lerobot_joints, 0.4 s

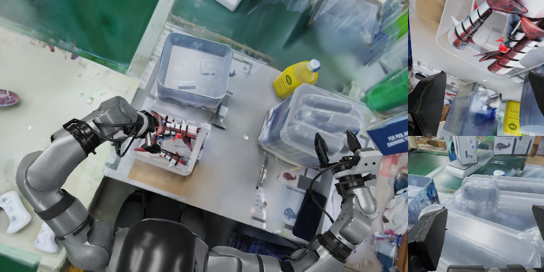R joints -10 -88 -29 24 69 36 44, 339 -366 272, 93 28 -23, 28 -96 -2, 80. L joints -135 58 -128 2 84 -36 52, 276 63 128, -7 -53 -85, 91 31 -27, 76. Camera 151 30 843, 21 -13 -97, 16 -97 16
{"right_j1.pos": -10.2, "right_j2.pos": -88.0, "right_j3.pos": -28.6, "right_j4.pos": 24.5, "right_j5.pos": 69.2, "right_j6.pos": 35.5, "right_j7.pos": 44.3, "right_grip.pos": 100, "left_j1.pos": -135.1, "left_j2.pos": 57.8, "left_j3.pos": -127.7, "left_j4.pos": 1.7, "left_j5.pos": 84.2, "left_j6.pos": -35.9, "left_j7.pos": 52.0, "left_grip.pos": 95}

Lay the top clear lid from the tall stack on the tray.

{"right_j1.pos": -8.4, "right_j2.pos": -90.1, "right_j3.pos": -27.2, "right_j4.pos": 24.9, "right_j5.pos": 73.2, "right_j6.pos": 32.7, "right_j7.pos": 43.9, "right_grip.pos": 100, "left_j1.pos": -139.7, "left_j2.pos": 73.3, "left_j3.pos": -133.2, "left_j4.pos": -2.4, "left_j5.pos": 88.2, "left_j6.pos": -38.3, "left_j7.pos": 59.7, "left_grip.pos": 96}
